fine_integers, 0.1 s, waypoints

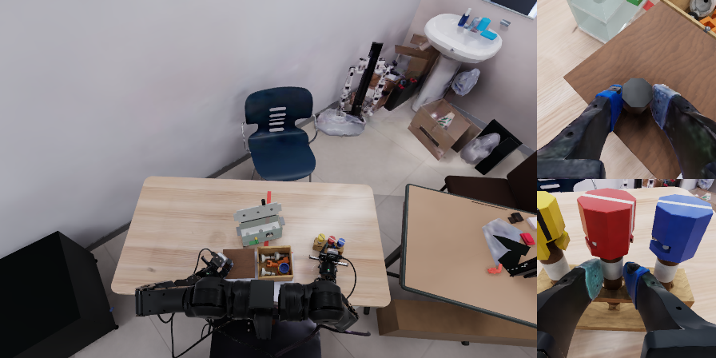R 320 -267 67, 97 -17 -16, -17 -98 -1, 16. L 211 166 98, 63 -53 -56, -65 -76 -2, 22. Camera -161 -4 1321, 54 1 -84, 4 -100 1
31955,-26687,6687,23035,-2056,19624,1643,21098,16610,9771,23732,-8880,12605,2184

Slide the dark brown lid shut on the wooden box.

31991,-26776,6709,23023,-2053,19630,0,21294,16554,9904,23631,-8862,12907,84
